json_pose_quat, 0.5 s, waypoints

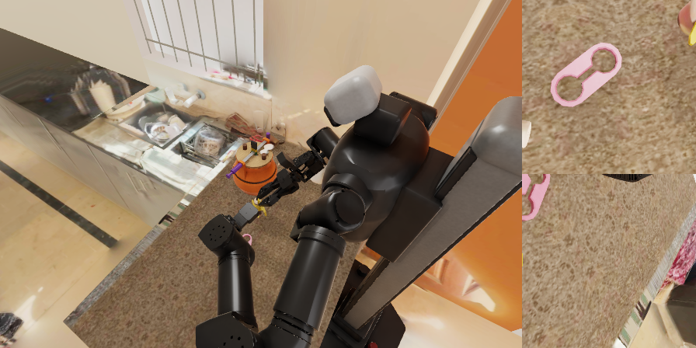R 314 100 131, 43 66 -61, 84 -55 0, 23. L 258 292 89, 7 -28 -96, -99 9 -10, 73. Camera -93 565 987, 43 -50 -75, -76 -65 0
{"right": {"position": [0.314, 0.100, 0.131], "rotation": [0.211, -0.789, -0.427, -0.388], "gripper": 0.023}, "left": {"position": [0.258, 0.292, 0.089], "rotation": [0.069, 0.662, -0.735, 0.128], "gripper": 0.073}}

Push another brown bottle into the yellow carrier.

{"right": {"rotation": [0.212, -0.789, -0.426, -0.388], "gripper": 0.000}, "left": {"position": [0.225, 0.331, 0.094], "rotation": [-0.102, 0.588, -0.798, -0.080]}}
